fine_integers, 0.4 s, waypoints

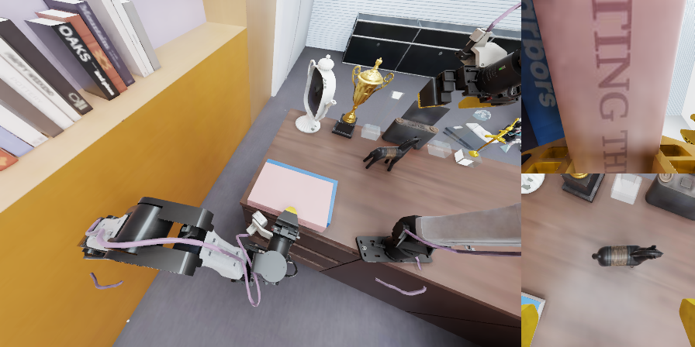R 275 -449 306, 49 -1 -87, -1 -100 1, 94. L 87 -96 59, 93 -38 0, 0 -1 100, 32. Camera -107 -6 545, 57 0 -82, 2 -100 1
27515,-44926,30621,30258,-62,7895,9435,8693,-9581,5854,13750,9149,9256,3183

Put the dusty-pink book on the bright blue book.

27513,-44918,30635,30258,-58,7902,9440,8618,-9761,4659,13721,9027,9230,0
